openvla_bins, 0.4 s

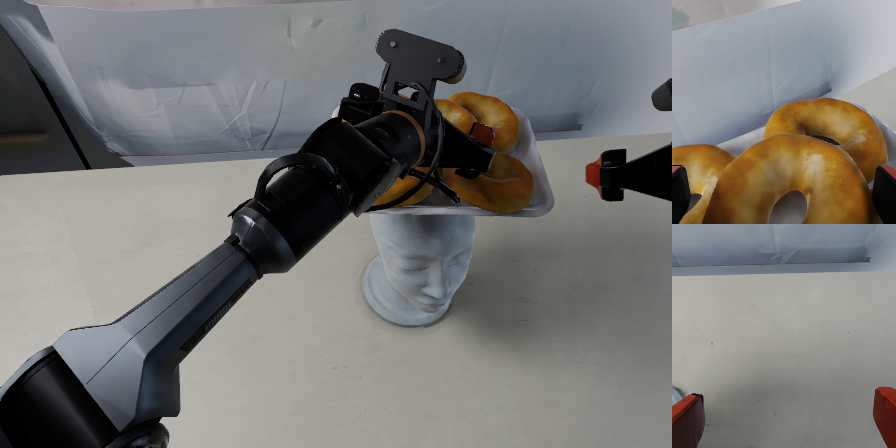R 359 -65 608, -6 -12 99, 100 -8 5, 99. L 111 -119 572, 45 -37 81, 87 40 -30, 99. Camera 727, 0 -61 -79

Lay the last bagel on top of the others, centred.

128 128 128 128 128 128 255 126 127 118 128 128 128 255
